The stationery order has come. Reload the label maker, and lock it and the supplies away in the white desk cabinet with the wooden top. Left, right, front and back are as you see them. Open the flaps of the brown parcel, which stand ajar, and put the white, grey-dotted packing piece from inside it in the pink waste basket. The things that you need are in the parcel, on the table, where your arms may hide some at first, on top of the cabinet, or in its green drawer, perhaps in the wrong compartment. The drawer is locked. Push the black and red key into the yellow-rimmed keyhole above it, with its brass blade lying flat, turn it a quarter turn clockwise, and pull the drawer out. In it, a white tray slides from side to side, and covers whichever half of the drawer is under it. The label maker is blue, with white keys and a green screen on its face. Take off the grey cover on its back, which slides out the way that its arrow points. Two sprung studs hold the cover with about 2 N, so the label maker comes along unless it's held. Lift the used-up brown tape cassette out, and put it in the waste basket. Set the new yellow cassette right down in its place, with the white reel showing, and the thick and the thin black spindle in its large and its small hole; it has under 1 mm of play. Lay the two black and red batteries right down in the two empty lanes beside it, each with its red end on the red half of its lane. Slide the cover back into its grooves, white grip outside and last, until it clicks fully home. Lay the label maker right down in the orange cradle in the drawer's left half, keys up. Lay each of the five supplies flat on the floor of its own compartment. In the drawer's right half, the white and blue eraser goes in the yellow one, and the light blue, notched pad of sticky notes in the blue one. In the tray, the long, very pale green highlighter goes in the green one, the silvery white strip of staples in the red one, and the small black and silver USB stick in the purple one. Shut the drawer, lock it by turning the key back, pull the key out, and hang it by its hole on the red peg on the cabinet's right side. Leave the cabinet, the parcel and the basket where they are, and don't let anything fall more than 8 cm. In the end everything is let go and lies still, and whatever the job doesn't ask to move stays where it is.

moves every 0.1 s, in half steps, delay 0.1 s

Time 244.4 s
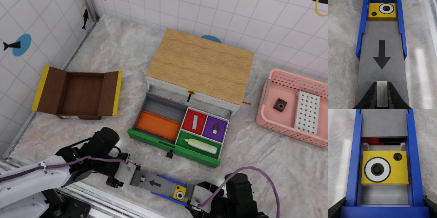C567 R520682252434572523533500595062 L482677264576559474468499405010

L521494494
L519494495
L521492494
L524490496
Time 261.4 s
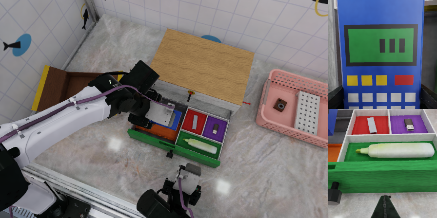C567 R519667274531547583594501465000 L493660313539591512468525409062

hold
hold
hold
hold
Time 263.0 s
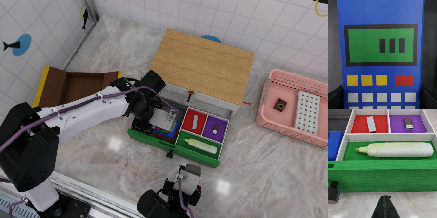C567 R520667273531547583594500465000 L492677311529596499466509406062

L499506504
L499506504
L498506505
L498506505
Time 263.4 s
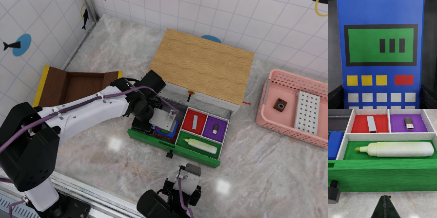C567 R519667273531547583594500465000 L492678311529596499466509406062

L502506499
L505504496501502504490
L507504491
L510504488501504504490
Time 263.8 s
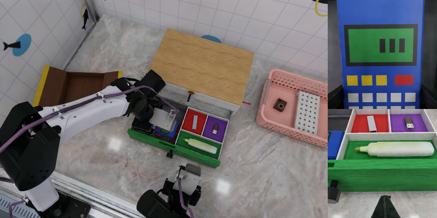C567 R519667273531547583594500465000 L492678311529596498466509406062

L510504486
L510506486
L506508487
L503508490
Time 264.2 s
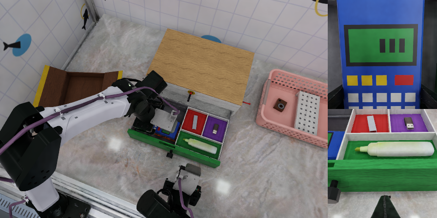C567 R519667273531547583594500465000 L493678311529596498465509407062

L503508490
L501508491
L501508491
L503508490
L501508491
L501506491
L501508491
L501508491499502504514
L501508491499502504511
L501506491499502504508
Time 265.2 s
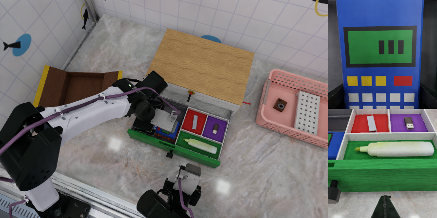C567 R519667273531547583594501465000 L494678311529596499465510407068

L494504494
L490502497
L490502497
L492502496
L492502496
L493488498500498500500
L496474501503500497500
L501448502507500491500
L503422503514500486500
L506396506518500481500
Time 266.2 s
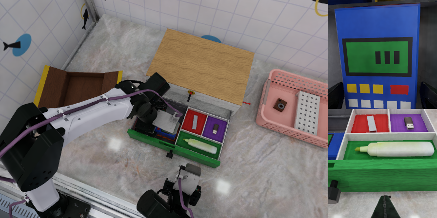C567 R519667273531547583594501465000 L494678310529596500464511407072

L510376511525500474500
L509400512520500480500
L507434508514500486500
L504460505509500490500
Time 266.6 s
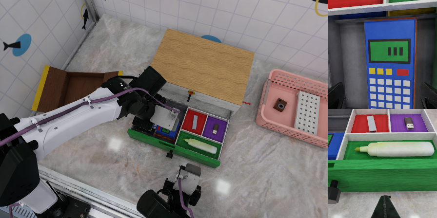C567 R519667273531547583594501465000 L495666311536593507465520408072

L504470505507500491500
L505468507507500491500
L504468505507500491500
L506470504508500493500
L505476502506500494500
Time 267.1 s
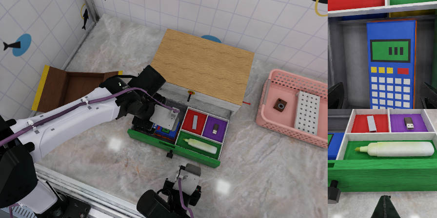C567 R519667273531547583594501465000 L495663311537592508465522409072

L503488501
hold
L501504502
hold
